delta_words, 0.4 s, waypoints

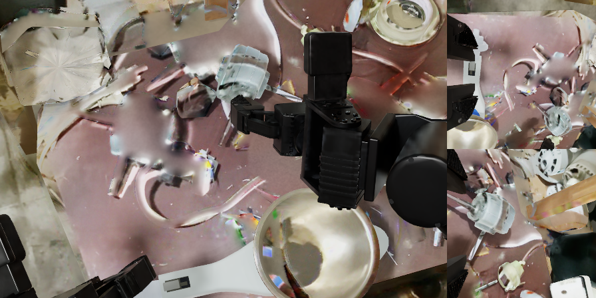R 73 822 369, -22 74 64, 97 17 14, 79. L -120 762 110, 27 84 47, 85 -43 29, 31. Camera 941, 0 94 33, 100 0 0

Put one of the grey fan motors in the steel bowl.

R left 16 up 6 away 1 tipaway 1 cw 12 tipleft 4 open 1 L left 25 up 6 near 3 tipaway 0 open 1
